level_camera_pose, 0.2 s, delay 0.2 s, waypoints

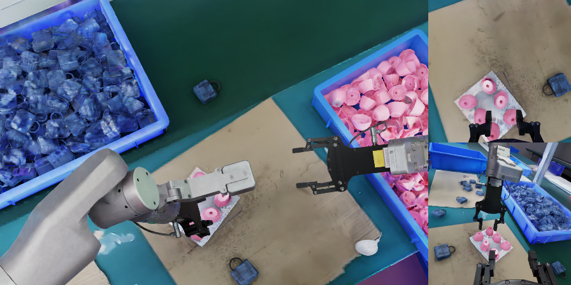R 147 832 241, -97 24 -5, -12 -28 95, 49. L -22 924 187, 40 91 12, 28 0 -96, 37. Camera 1011, 0 95 32, 100 0 0
R537708310403524495488472595049 L494731297540591512528500404037

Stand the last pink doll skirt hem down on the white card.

R537708310403525494487472595049 L491725295541591512528500404037
